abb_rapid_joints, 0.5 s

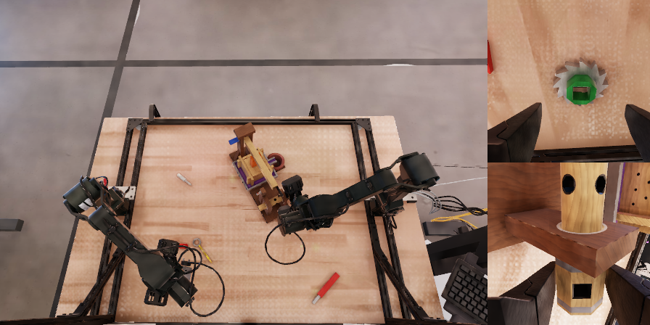R joints 16 100 53 -37 44 -14, 37 -143 78, 65 27 -71, 62 34 70, 32. L joints -43 109 75 -68 9 -35, -219 270 71, 4 26 -97, -99 12 -1, 60. Camera -298 5 1043, 43 1 -90, 1 -100 -1
T_ROB_R: MoveAbsJ [16.0,100.0,53.1,-37.1,44.2,-13.7], vmax, fine, tool0;
T_ROB_R: g_MoveTo 31.9;
T_ROB_L: MoveAbsJ [-42.9,109.4,74.7,-68.4,9.4,-35.2], vmax, fine, tool0;
T_ROB_L: g_MoveTo 59.8;

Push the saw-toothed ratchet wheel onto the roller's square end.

T_ROB_R: MoveAbsJ [16.0,100.0,53.1,-37.2,44.2,-13.7], vmax, fine, tool0;
T_ROB_R: g_MoveTo 19.4;
T_ROB_L: MoveAbsJ [-43.7,108.8,72.4,-66.4,9.9,-35.8], vmax, fine, tool0;
T_ROB_L: g_MoveTo 53.7;
